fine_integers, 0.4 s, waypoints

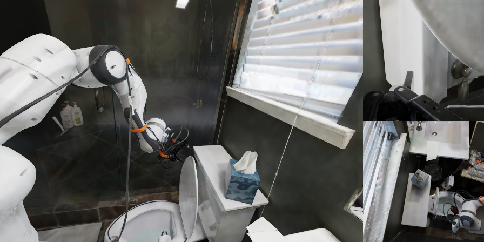R 572 -427 27, 13 -85 -52, -10 51 -86, 88. Camera -182 -355 558, 93 -2 -38, 1 -100 8
57224,-42716,2701,-2356,26689,-15117,8752

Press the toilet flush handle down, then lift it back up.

64715,-42276,-3739,-2976,26094,-15134,8727
